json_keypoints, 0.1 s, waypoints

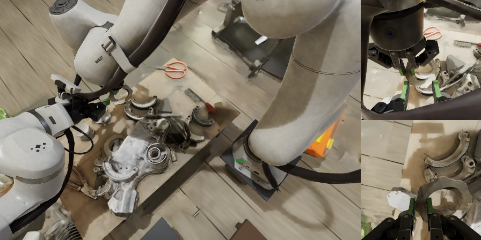R 541 -34 152, 1 2 -100, -96 -29 -1, 22. L 491 23 213, 22 -79 -58, -96 -28 1, 42. Camera 76 42 767, 28 -27 -92, -69 -72 0
{"right": {"points": [540.0, -37.1, 272.4, 561.2, -28.2, 152.8, 520.7, -40.5, 152.1]}, "left": {"points": [464.1, 117.8, 281.7, 460.7, 14.8, 212.8, 520.7, 32.0, 212.4]}}

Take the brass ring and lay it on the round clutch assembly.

{"right": {"points": [564.0, -19.4, 283.9, 573.4, -16.5, 163.9, 554.2, -22.2, 163.9]}, "left": {"points": [462.6, 117.4, 281.1, 460.2, 14.2, 212.6, 519.5, 31.4, 212.5]}}
